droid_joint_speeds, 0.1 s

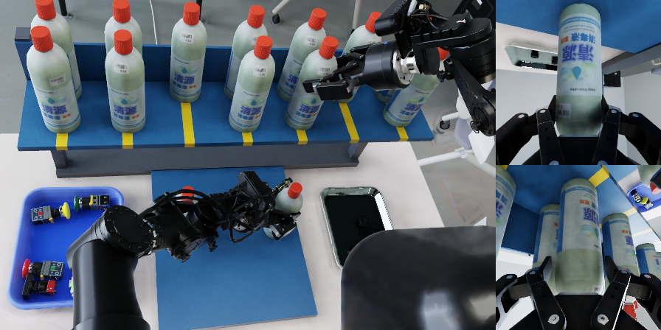R joints 122 -24 -33 43 -71 40 43, 548 -82 454, 48 55 -68, -75 66 0, 72. L joints -77 -2 24 -57 83 13 -9, 456 -93 142, 39 -79 -48, 90 44 -1, 58. Camera -7 193 994, 54 -20 -82, -10 -98 17

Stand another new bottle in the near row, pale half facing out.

[0.00, 0.00, 0.00, 0.00, 0.00, 0.00, 0.00, 0.16, -0.08, 0.08, -0.02, -0.12, -0.01, -0.03, 0.03, 0.50]
